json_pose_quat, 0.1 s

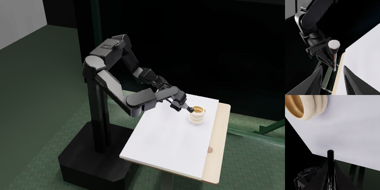R 628 -59 172, -17 53 -83, -30 -83 -47, 10. L 538 -1 202, 47 -88 8, -47 -32 -83, 38. Base. Camera 917 -1472 1242, -29 77 -56, 94 35 0
{"right": {"position": [0.628, -0.059, 0.172], "rotation": [0.264, -0.948, 0.124, 0.123], "gripper": 0.010}, "left": {"position": [0.538, -0.001, 0.202], "rotation": [0.039, 0.352, -0.582, 0.732], "gripper": 0.038}, "base": [0.000, 0.000, 0.000]}

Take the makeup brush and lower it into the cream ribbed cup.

{"right": {"position": [0.628, -0.058, 0.173], "rotation": [0.267, -0.947, 0.124, 0.125], "gripper": 0.000}, "left": {"position": [0.538, -0.004, 0.203], "rotation": [0.038, 0.350, -0.581, 0.734], "gripper": 0.037}}
